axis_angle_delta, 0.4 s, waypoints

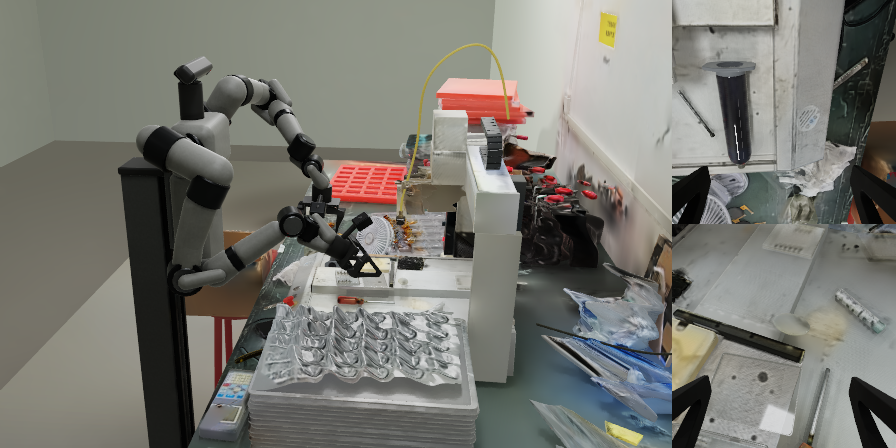R 445 -63 243, 77 31 -55, 36 -93 -3, 90. L 285 174 244, -5 -1 -100, -100 0 5, 89. Camera 532 -1752 972, -10 93 -34, 99 10 0

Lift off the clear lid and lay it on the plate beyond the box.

right position: -0.6 -2.0 1.1; rotation: -0.39 -0.03 0.92 3.9; gripper: 9.0
left position: 0.0 0.0 0.0; rotation: 0.21 -0.97 0.09 0.1; gripper: 8.9
